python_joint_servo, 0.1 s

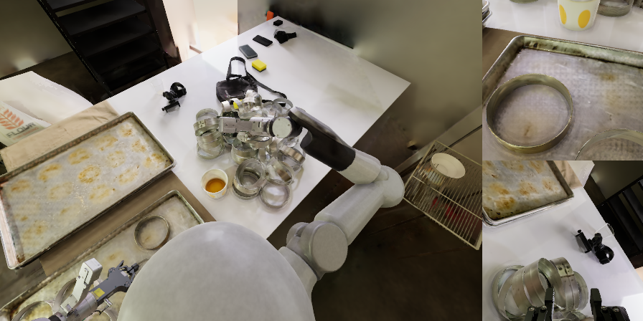R joints 119 99 -95 -123 41 35 31, 468 -319 275, 87 29 -41, 50 -54 68, 38. L joints -103 87 113 -118 -53 21 -48, 340 193 54, 19 -70 -69, -97 -26 1, 3. Camera 68 -42 807, 38 -36 -85, -68 -73 0
right.servo_j([2.082, 1.732, -1.666, -2.143, 0.709, 0.618, 0.543])
right.gripper.move(0.038)
left.servo_j([-1.803, 1.519, 1.978, -2.051, -0.932, 0.369, -0.846])
left.gripper.move(0.003)

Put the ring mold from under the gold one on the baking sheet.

right.gripper.move(0.037)
left.servo_j([-1.757, 1.494, 2.018, -2.022, -0.916, 0.308, -0.797])
left.gripper.move(0.000)
